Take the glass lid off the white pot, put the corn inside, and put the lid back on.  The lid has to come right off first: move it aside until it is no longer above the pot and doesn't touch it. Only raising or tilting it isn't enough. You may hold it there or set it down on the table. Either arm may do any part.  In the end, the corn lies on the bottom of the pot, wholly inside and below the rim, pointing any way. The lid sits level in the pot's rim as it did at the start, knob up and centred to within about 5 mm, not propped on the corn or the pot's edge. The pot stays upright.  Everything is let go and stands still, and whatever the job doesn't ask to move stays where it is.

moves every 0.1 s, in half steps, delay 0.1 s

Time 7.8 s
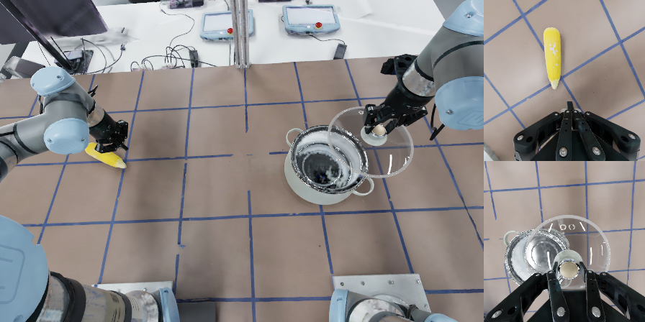C565 R585638336500600500600500497046 L388669344500600500549500587001

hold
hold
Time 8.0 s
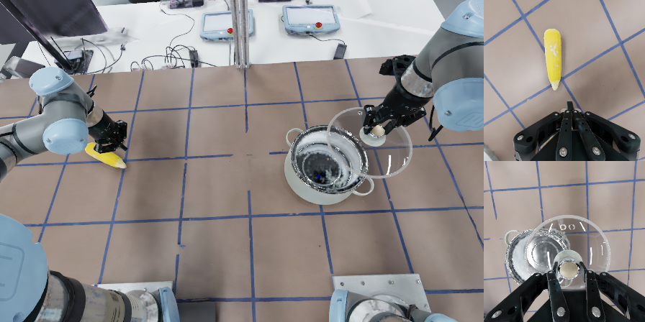C565 R585638336500600500600500497046 L388669344500600500549500587001

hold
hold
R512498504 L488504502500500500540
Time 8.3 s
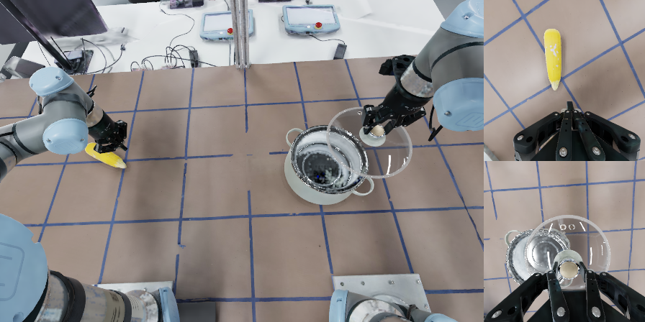C565 R585638336500600500600500497046 L388669344500600500549500587001

R524498506 L478508502500500500540
R556498516 L446520506498498500540
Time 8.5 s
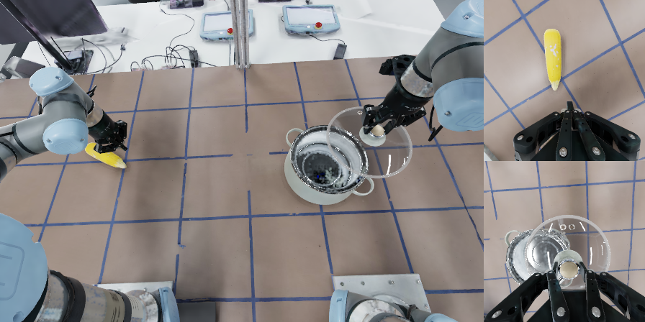C565 R585638336500600500600500497046 L388669344500600500549500587001

R588498525 L420528509498496500540
R624498537 L386540513498494500540
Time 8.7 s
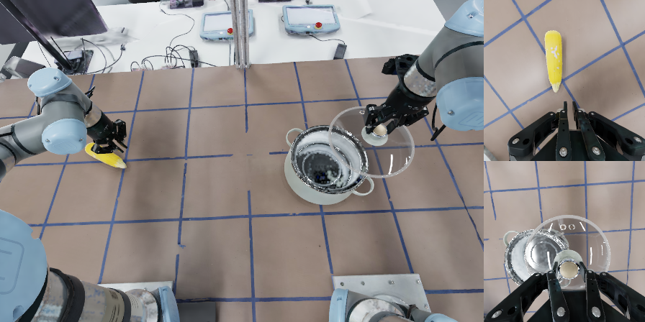C565 R588638337500600500600500497046 L384671345500600500548500588030

R652498545 L362550515500494500540
R672498549 L360550515500494500540
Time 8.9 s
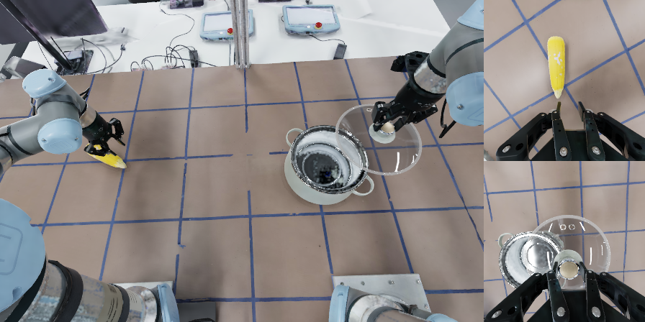C565 R596638340500600500600500497046 L377673346500600499547500588041

R684498554 L366548513500494500540
R686500554 L394538509500496500533
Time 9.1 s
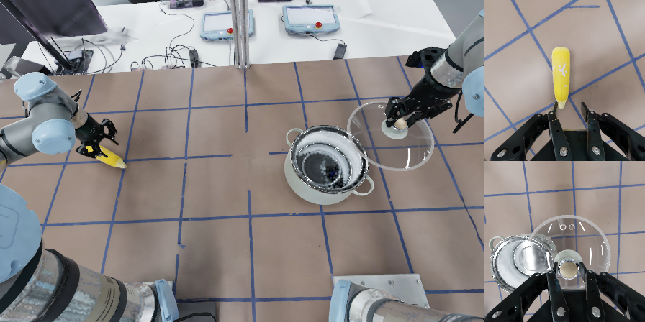C565 R606637343500600500600500497046 L369676347500600499546500589068

R686500554 L420530507500498500518
R670500547 L448518504500498500506
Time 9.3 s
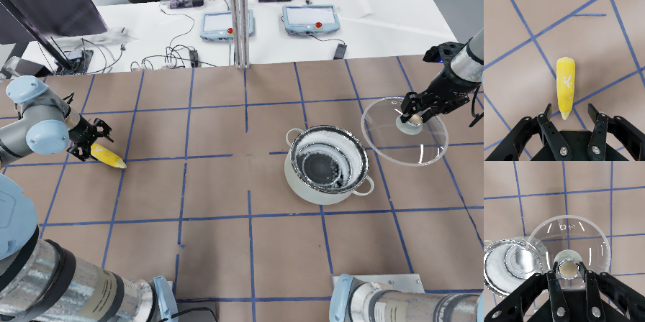C565 R617637346500600500600500497046 L362679347500600499545500589081

R652500541 L470510504
R618500533 L484506502
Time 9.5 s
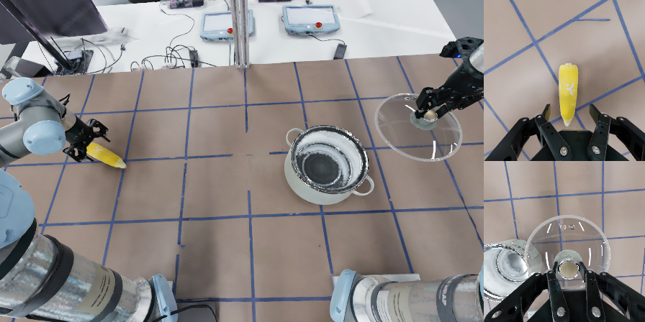C565 R627637349500600500600500497046 L360680347500600499545500589085

R590500525 L492502502
R558500516
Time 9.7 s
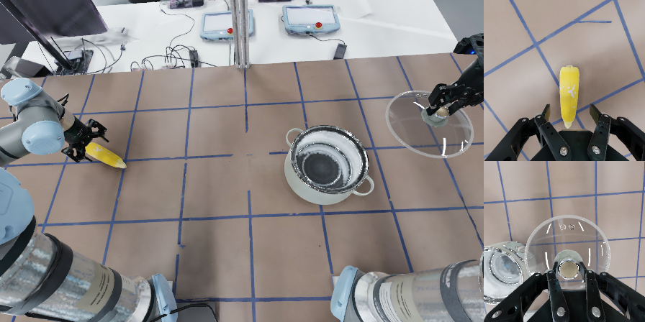C565 R634637351500600500600500497046 L359680347500600499545500589085

R536502508
R520502504
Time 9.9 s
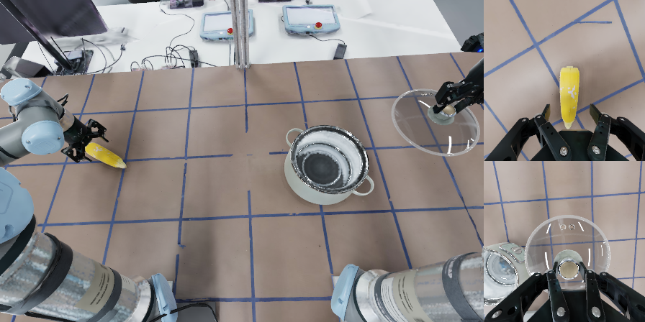C565 R637637352500600500600500497046 L359680348500600499545500589085

R510502502
R506502502
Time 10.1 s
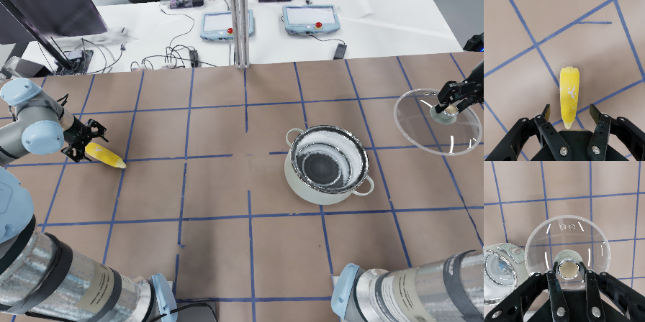C565 R638637352500600500600500497046 L358680348500600500545500589085

R504502502
hold
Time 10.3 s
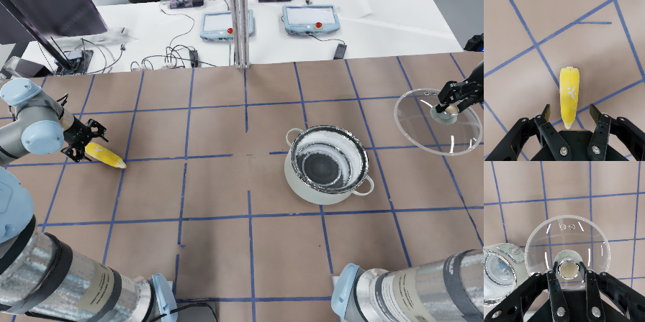C565 R638637352500600500600500497046 L358680348500600500545500589085

hold
hold
